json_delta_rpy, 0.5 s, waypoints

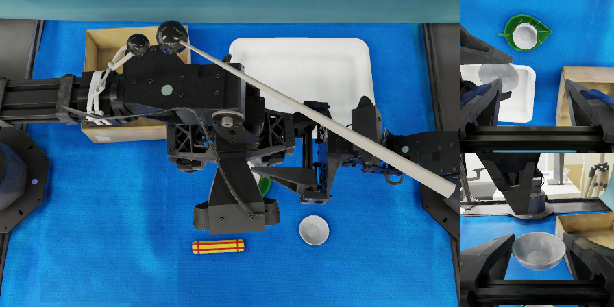R 12 -41 207, 4 100 -1, 100 -4 -2, 53. L -8 4 251, 1 -2 -100, -9 100 -2, 69. Camera -167 5 798, 28 0 -96, 2 -100 0

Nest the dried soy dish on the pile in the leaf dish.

{"right": {"position": {"x": -8.5, "y": 34.0, "z": 4.4}, "rotation": {"roll": 0.5, "pitch": -0.5, "yaw": 0.4}, "grip": 0.17}, "left": {"position": {"x": 6.9, "y": -4.4, "z": -18.5}, "rotation": {"roll": 0.9, "pitch": 0.6, "yaw": -4.1}, "grip": 1.00}}
